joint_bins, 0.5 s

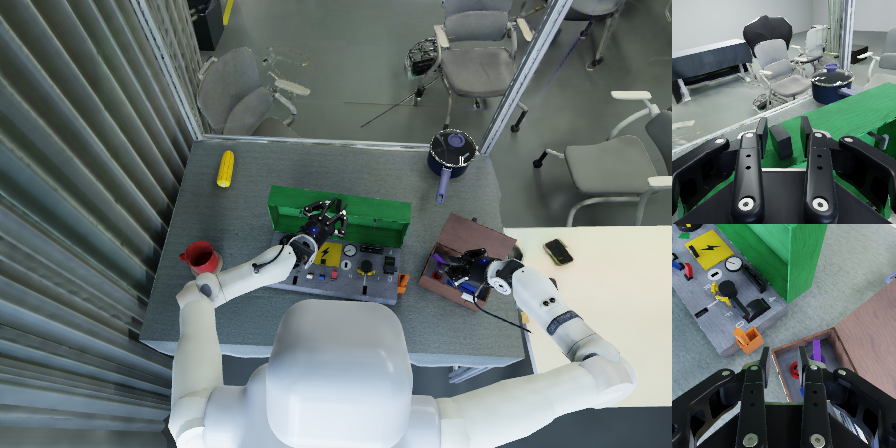R joints -73 -71 97 -93 14 -22 24, 427 -323 223, 45 46 -76, 71 -70 0, 30. L joints -55 17 -76 -82 -33 31 -10, 577 -5 265, 86 -46 -22, -50 -86 -13, 34. Camera -22 -19 1273, 47 2 -88, 5 -100 1

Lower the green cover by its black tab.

128 128 128 128 128 128 128 88 88 117 132 164 168 94 59 0
